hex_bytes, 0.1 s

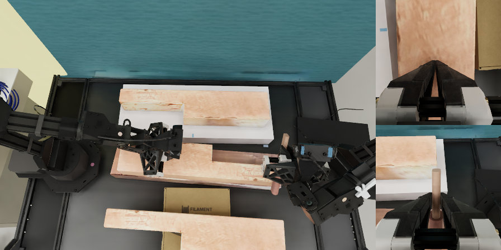R 264 658 181, 6 57 82, 100 -1 -7, 10. L -53 754 183, 49 87 -4, -7 0 -100, 0. Camera 915, 0 94 35, 100 0 0

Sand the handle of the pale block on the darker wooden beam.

7FD843807806817800FFF8008008007F980080DFFF
